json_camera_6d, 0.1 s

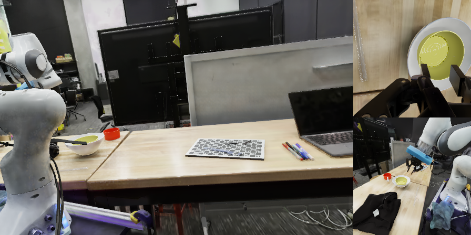R -471 5 966, 11 81 57, -4 -57 82, 32. Camera 375, -11 -97 -23
{"arm": {"position": [-0.471, 0.005, 0.966], "rotation": [-0.993, 0.113, 0.029, -0.041, -0.573, 0.819], "gripper": 0.032}}

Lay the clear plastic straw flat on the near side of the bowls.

{"arm": {"position": [-0.470, 0.005, 0.964], "rotation": [-0.993, 0.113, 0.030, -0.041, -0.576, 0.817], "gripper": 0.032}}
